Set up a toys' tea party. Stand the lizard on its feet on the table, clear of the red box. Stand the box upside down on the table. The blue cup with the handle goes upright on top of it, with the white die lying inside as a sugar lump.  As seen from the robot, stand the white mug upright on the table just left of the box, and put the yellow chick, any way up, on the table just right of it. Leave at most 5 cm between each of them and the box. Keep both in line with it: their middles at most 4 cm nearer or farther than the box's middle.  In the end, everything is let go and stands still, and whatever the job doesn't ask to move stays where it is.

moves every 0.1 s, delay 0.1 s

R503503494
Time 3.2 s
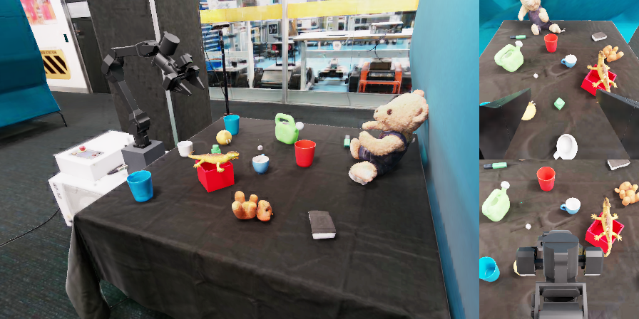C526 R450566524570563467457501410086

R507505489500500502500
R513512475501499503492
R518517464501498504492
R517524453502499504491
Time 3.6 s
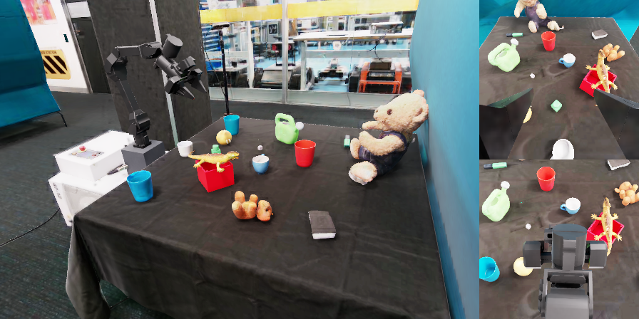C526 R454570517569566468457501410077

R516526450502498504495
R512529448503498503490
R508530448502498503500
R502532448502499502493
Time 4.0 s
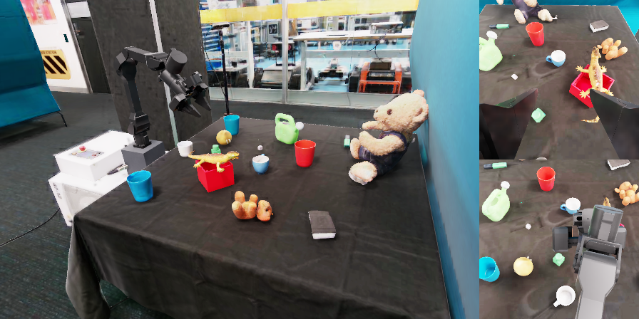C526 R460581497565570473459502409065

R499533447502499501500
R496531453502499500500
R493529458502499500500
R494521471
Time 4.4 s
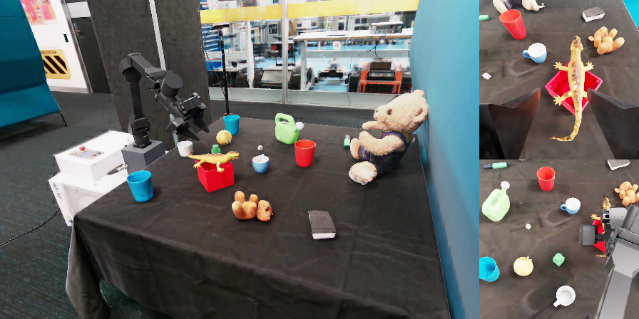C526 R459595477565572476460505409062

R495514481501500500500
R498506491
R499500497
hold
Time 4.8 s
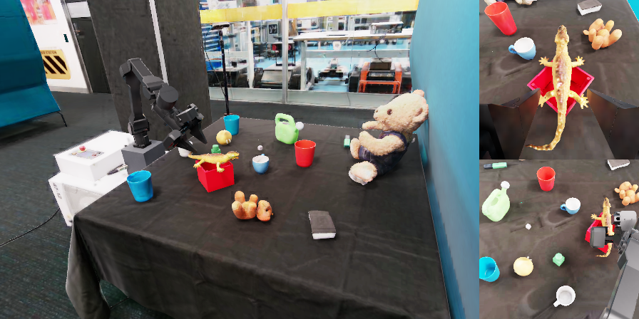C526 R457601470565573477460507409062

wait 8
R504504498
R508507496
R516515494499500500500
R523521492
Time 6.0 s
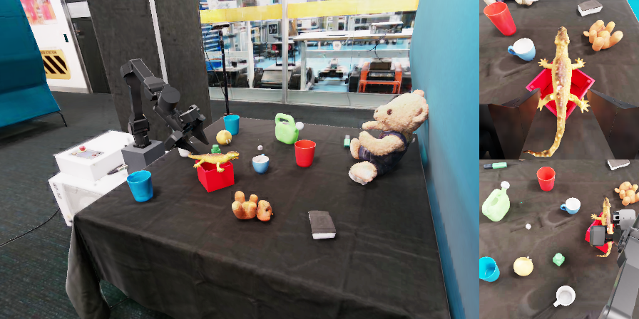C526 R459602469565573477461506408062

R523521492498501499500
R520519493
R512513495
R507507497500499500500
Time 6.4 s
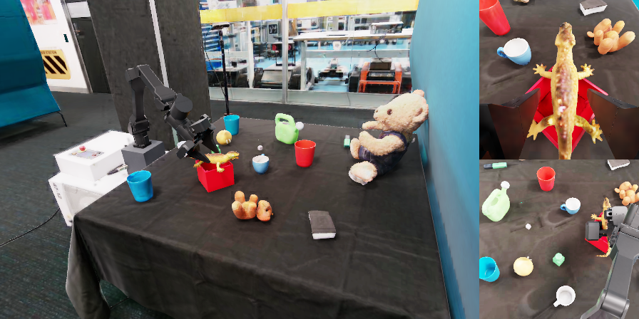C526 R468610467565572475460505408062

R502502499500499501460
R501501500500500500460
R500501500500500500460
R500501500500500500471
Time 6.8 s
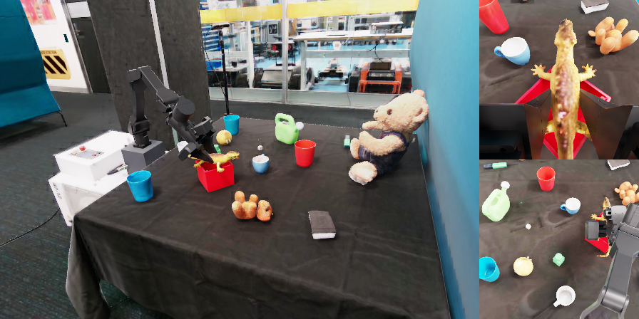C526 R469611466565572475461504408030

R500501500500500500471
R500500500500500500471
hold
R500496500
R500491500
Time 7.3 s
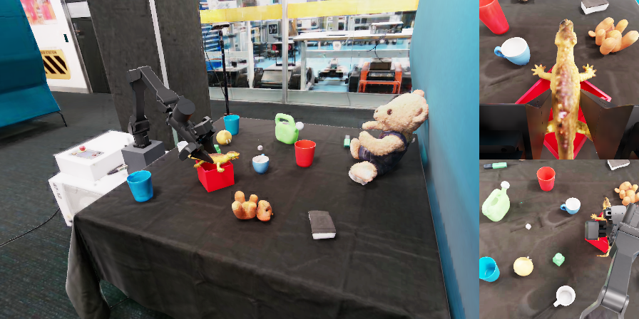C526 R469611466565572476461504408030

R500479500
R500471501
R499474501
R499481500
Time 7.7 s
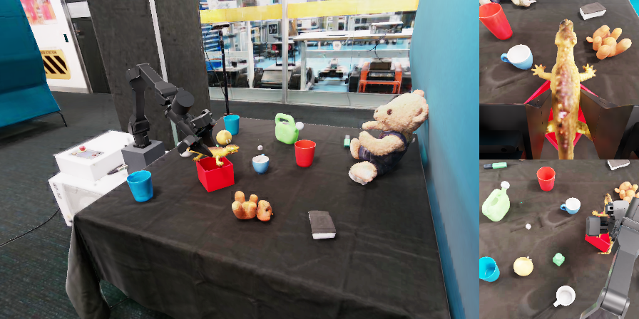C526 R468604466565572476461505408030

R500491500
R500496500
hold
hold
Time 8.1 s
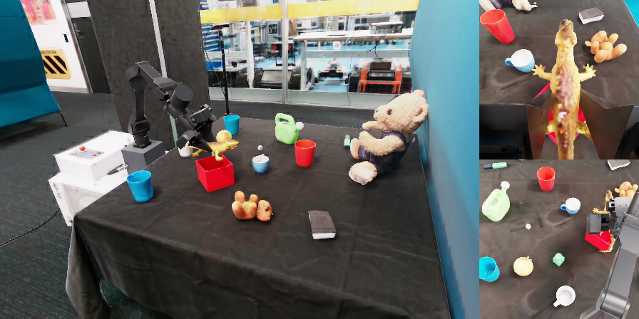C526 R468601467565572476461505408030

R500496493499501500490
R500493486499502500490
R497494470499504499490
R495497457498506499490
R492507446498507499490
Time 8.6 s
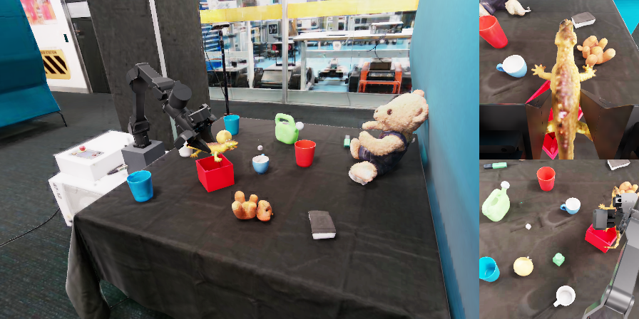C526 R468599458564571472457503410030

R489514442498508499490
R485522442497508499490
R481527444497508500490
R481534451498507500490
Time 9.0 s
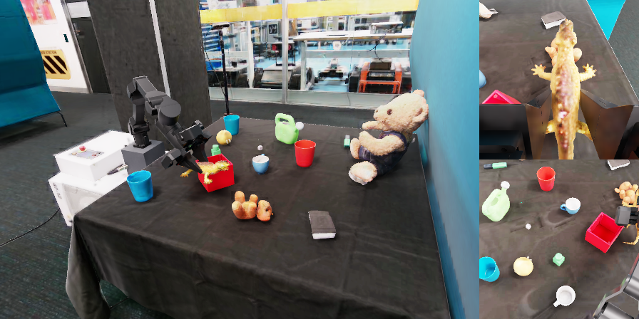C526 R463606435561570463447501415030

R482539458498506500490
R487540472500504500490
R492539483
R497530492501500501490
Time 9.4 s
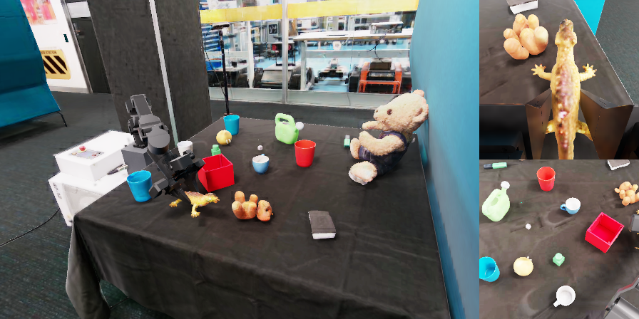C526 R456622421558570458441500419030

R499523497
R500512499
R501507500
R500503500501501500518
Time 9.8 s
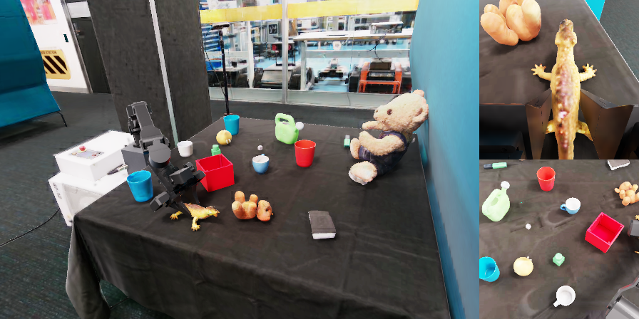C526 R456630420558570458441500419030

R500501500501501500518
R500501500500500500518
hold
hold
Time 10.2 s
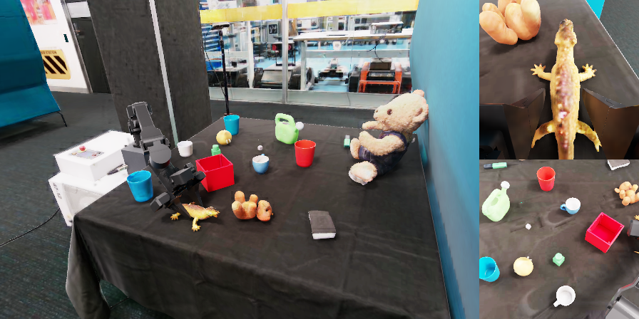C526 R456631420557571458441501419048

hold
hold
R498495502
R495491503
R493482510502501501500
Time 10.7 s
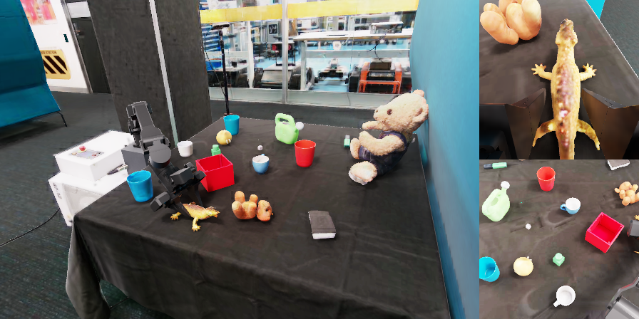C526 R455630421557570458441501419047

R490475515503502501500
R496468525507506502488
R503465532510509504488
R508468543514513506492
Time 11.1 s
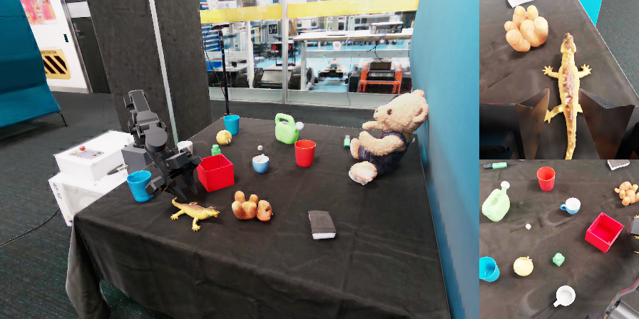C526 R453619427554574460437504423035

R510470549516516508500
R508478554516517510500
R503487555515518512500
R498499549512516513500
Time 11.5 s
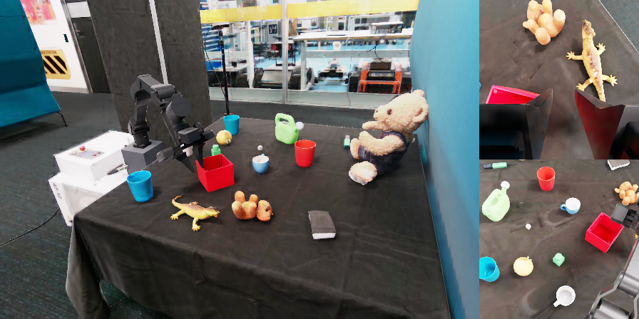C526 R457607447535588467421509439029

R496509542511514513500
R496513528507510510500
R496513517505506508500
R497508506503503504500
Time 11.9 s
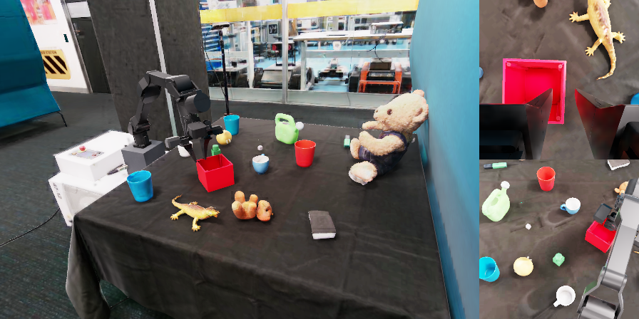C526 R456609462515595474411502454029

R499502502
hold
hold
hold
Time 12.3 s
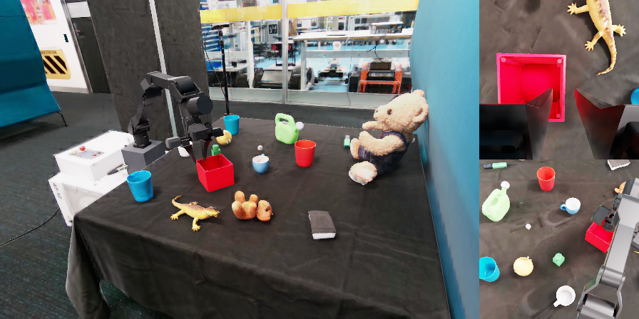C526 R455611463512596475411500455029

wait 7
R500504498
R500507497
R502513497
R503517496
R502518496
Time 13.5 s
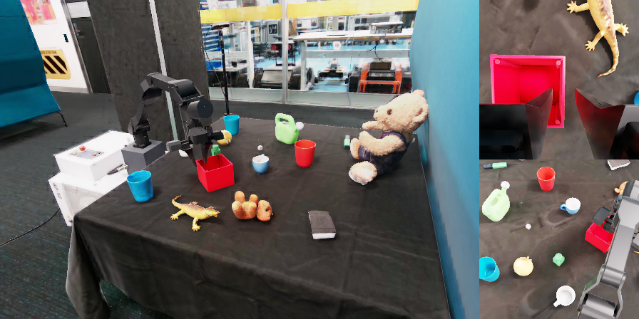C526 R456614462512596475410500456029

R502515497
R501509498
R501506499
R500502499500501500470
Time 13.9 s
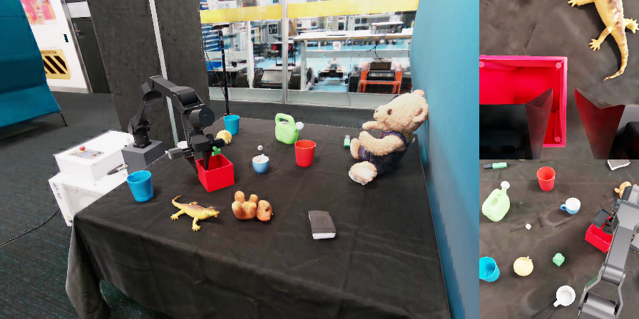C526 R456619461512596475410500456029

R500501500500501500470
R501500500500500500485
hold
hold
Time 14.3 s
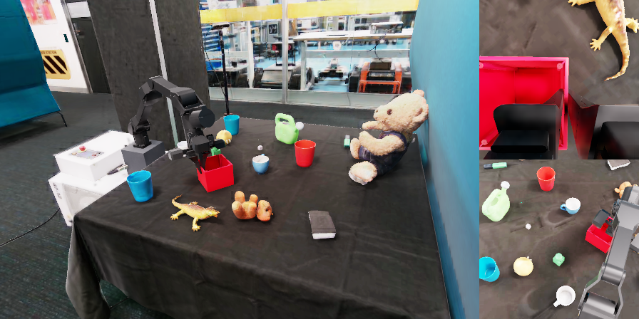C526 R456620461512596475410500456003

hold
R500491501499500498498
R500483500497500497498
R500478501496500497498
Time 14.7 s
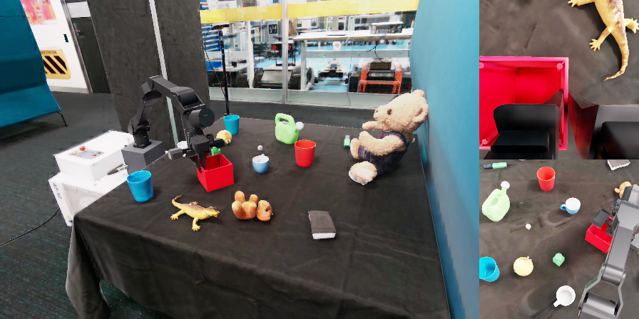C526 R456618461513596475410501456003

R500476500496500497498
R500486500498500498498
R500495500
hold
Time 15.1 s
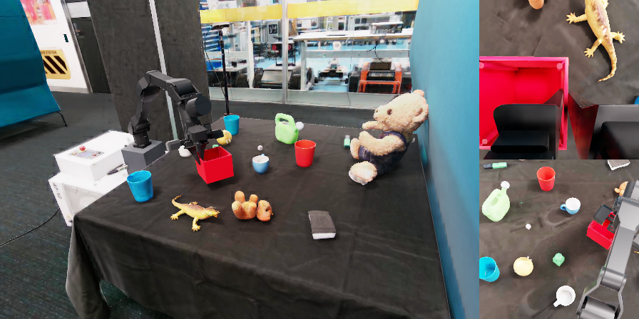C526 R456612461516594471410502456003

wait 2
R500498500
R507499496497498497498
R513500490494497494498
R524500481488494488498
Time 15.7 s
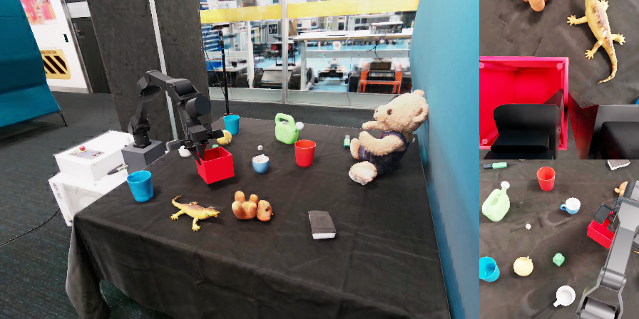C526 R458612459519593469411503455003

R534499474483491483498
R538495472478489480498
R536491474475488479498
R529492482474488480498
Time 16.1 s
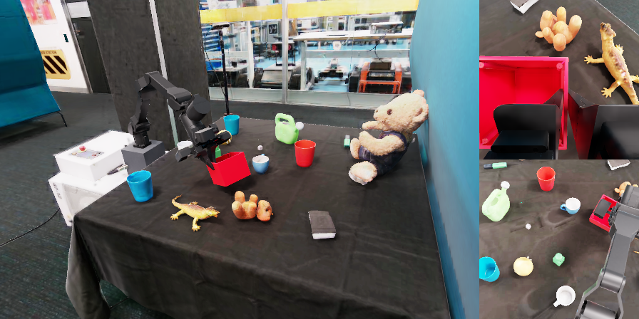C526 R471612450544576452419511443003

R523494488474489481498
R513495497475491483498
R507496504475491484498
R502503508477493485498
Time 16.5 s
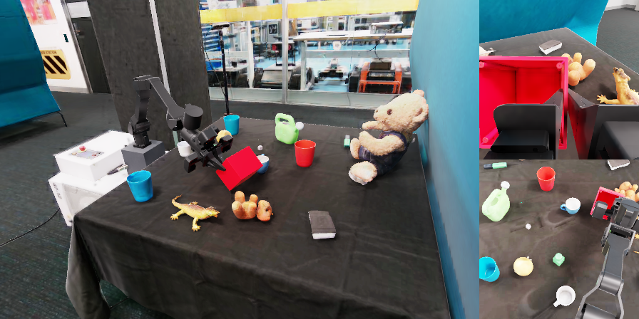C526 R479610446568541439431508428003

R499507508480495486498
R497515507487498489498
R496520505492500492498
R495517504496500495498
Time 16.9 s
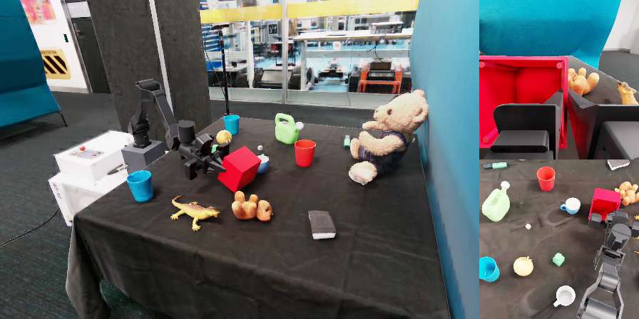C526 R479613449577513437436501423003

R493514505
R492511506
R491512507
R494511506
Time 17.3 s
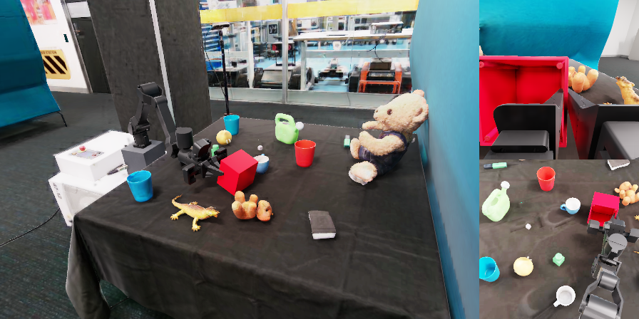C526 R476616451577507437437501423003

R495509503
R498507502500500501514
R498505501500500501513
R500506500504500504511
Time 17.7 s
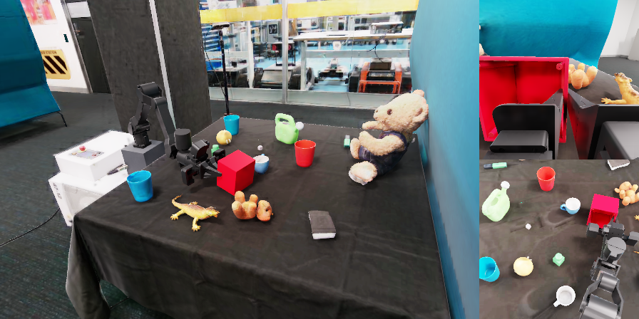C526 R475618452577508437436501423011

R500504499506500507500
R499504500512500514500
R498505501516500520500
R496505502520501524500
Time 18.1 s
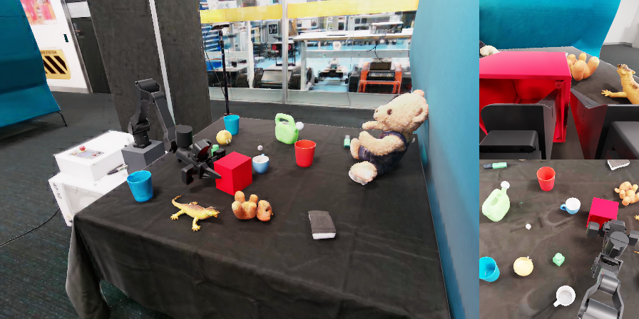C526 R474620453575526439437501423014

R495505504521501525500
R495504505522500526500
R494504505521500526500
R493503506519500524500
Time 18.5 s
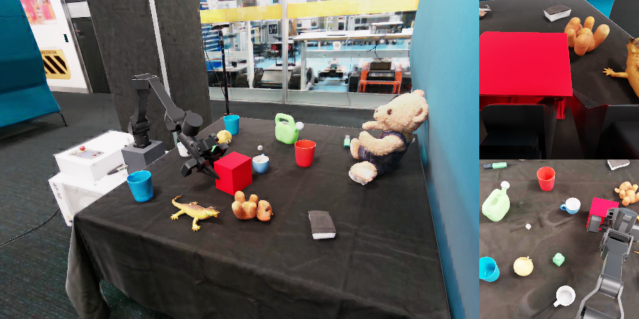C526 R473621454558566453436501423014

R493503506518500521500
R494502505513500515500
R496501504508500510500
R498503502503500505500
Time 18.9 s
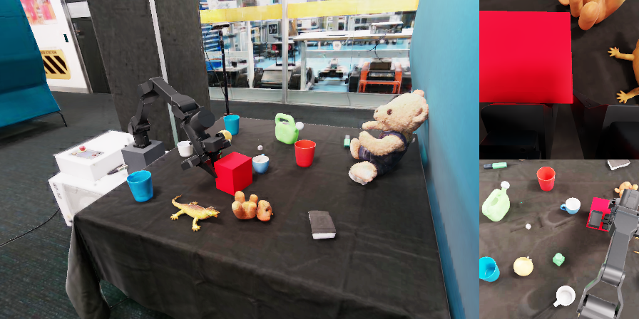C526 R470622456539587469436501423014

R499502500
hold
hold
hold
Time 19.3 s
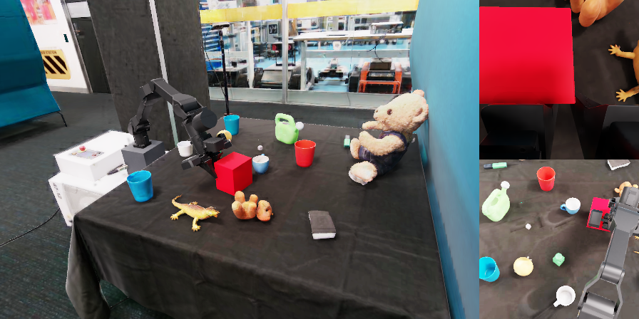C526 R470622456536588470436501423014

hold
R500501499
R500500498
R500500498501500500486
R500501499501500500486
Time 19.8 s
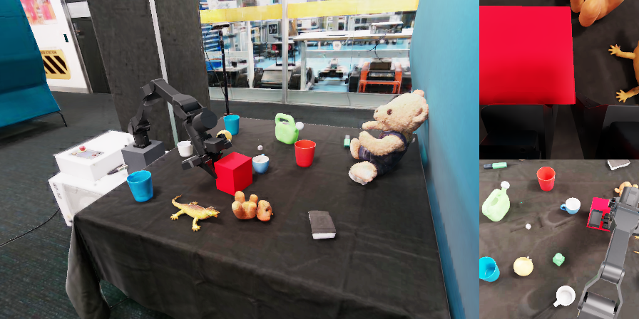C526 R470622456536588470436500423009

hold
R500502501
hold
R500501500498500497497
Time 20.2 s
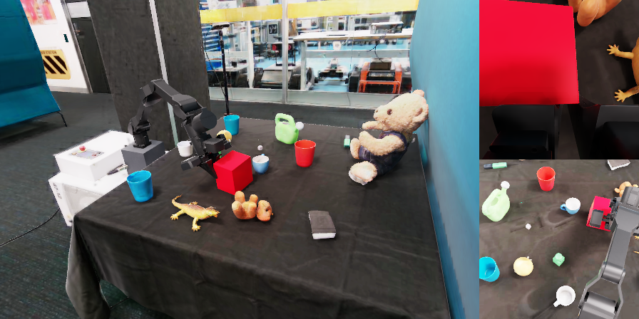C526 R470622455536589470435501424004

R500501499496500495497
R499501500492500491497
R497503502489500487497
R493504505486500483497
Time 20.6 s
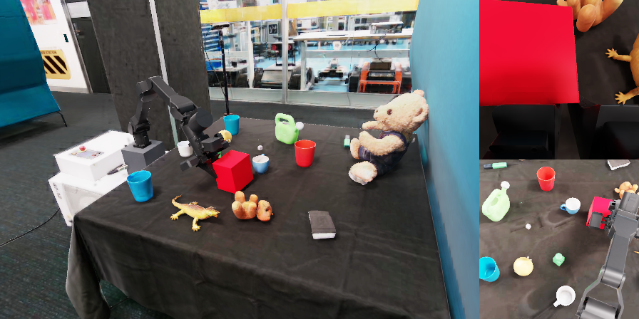C526 R470622456544582464436500423004

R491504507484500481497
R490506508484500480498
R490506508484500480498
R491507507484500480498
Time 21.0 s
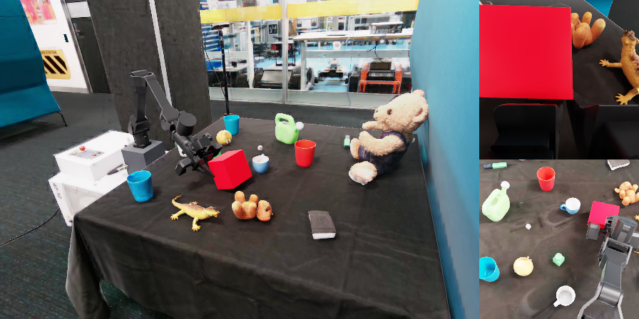C526 R467623458563557448436501423003

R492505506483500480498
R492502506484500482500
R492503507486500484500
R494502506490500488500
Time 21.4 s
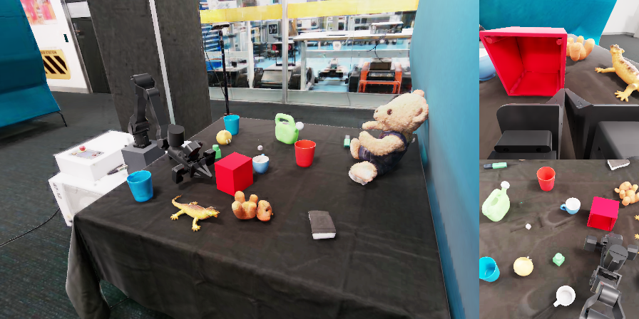C526 R463625461574526439436501423000

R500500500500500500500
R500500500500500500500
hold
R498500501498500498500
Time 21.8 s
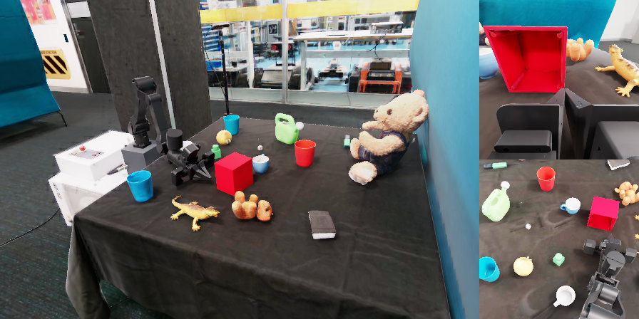C526 R463626462576520438436501423000

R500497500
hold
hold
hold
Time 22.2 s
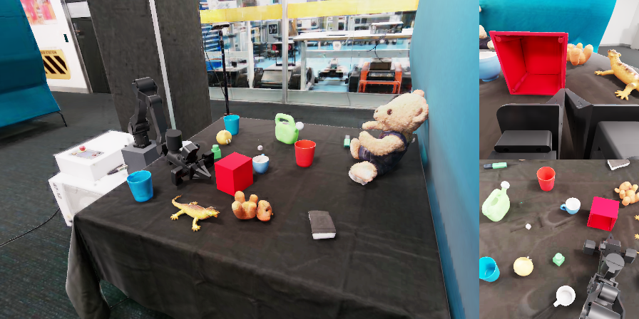C526 R463626462576518438437501423000

hold
R501500498502501502514
R503500496504501504507
R508498493508502509512
R510496490510503512500
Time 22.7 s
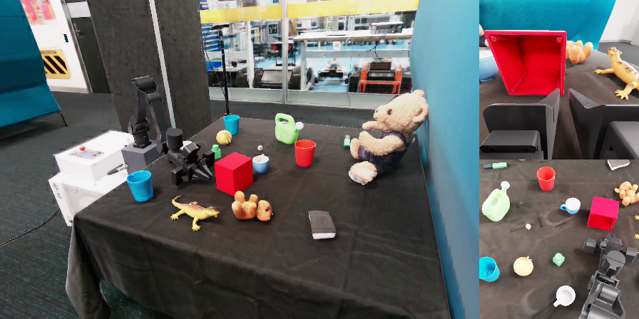C526 R464626461575524438436501423008

R509494490513503515511
R508495492515502517500
R506495494516501519500
R506496495516500519500
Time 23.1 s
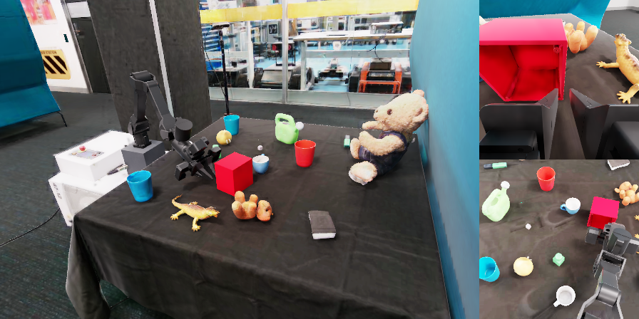C526 R467625457564551443433502426015

R505496497517500519500
R503496498517500519500
R501497500516500518500
R499497500514500516500
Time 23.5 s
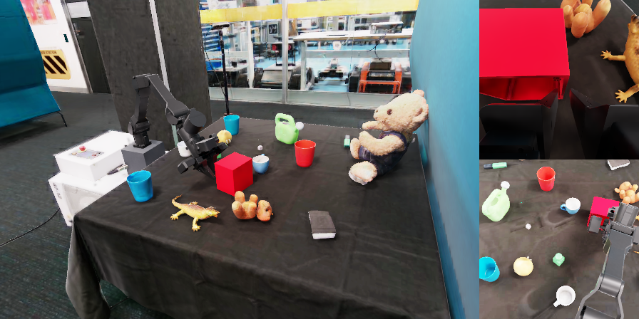C526 R469623456547578458433501426015

R499498501510500511500
R499500502506500507500
R499501501503500503500
hold
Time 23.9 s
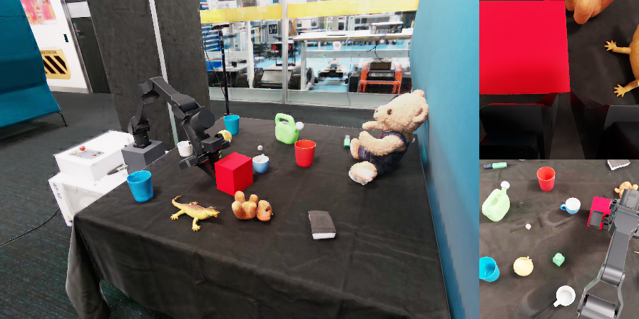C526 R468622456536588469433501426015

hold
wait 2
R501500498
R503499497
R505500497
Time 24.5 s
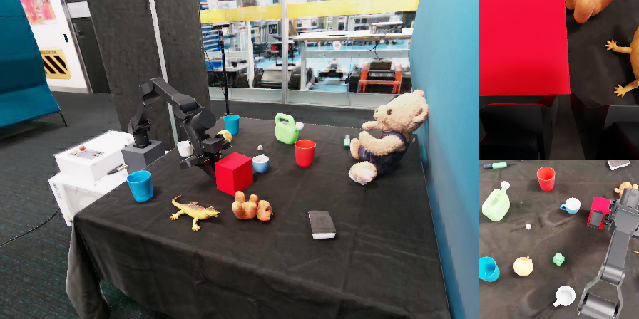C526 R469622456535588469433501426015

R504501497
R502501498500500500485
R501501499500499500485
hold
